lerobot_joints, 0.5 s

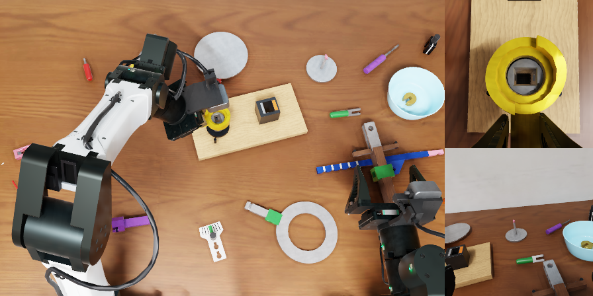R joints 4 1 0 -4 0 6, 244 -237 181, 99 5 -9, 4 -99 -11, 93. L joints -14 112 76 -40 26 56, 385 85 77, 14 -47 -87, -96 -28 0, 21. Camera 35 35 898, 33 1 -94, 1 -100 0
{"right_j1.pos": 4.0, "right_j2.pos": 1.0, "right_j3.pos": 0.4, "right_j4.pos": -4.3, "right_j5.pos": -0.4, "right_j6.pos": 6.2, "right_grip.pos": 100, "left_j1.pos": -14.3, "left_j2.pos": 111.7, "left_j3.pos": 76.4, "left_j4.pos": -39.8, "left_j5.pos": 25.9, "left_j6.pos": 55.6, "left_grip.pos": 22}

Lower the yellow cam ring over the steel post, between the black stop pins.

{"right_j1.pos": 4.0, "right_j2.pos": 1.0, "right_j3.pos": 0.4, "right_j4.pos": -4.3, "right_j5.pos": -0.4, "right_j6.pos": 6.2, "right_grip.pos": 100, "left_j1.pos": -14.4, "left_j2.pos": 113.8, "left_j3.pos": 73.5, "left_j4.pos": -34.9, "left_j5.pos": 25.7, "left_j6.pos": 55.4, "left_grip.pos": 0}
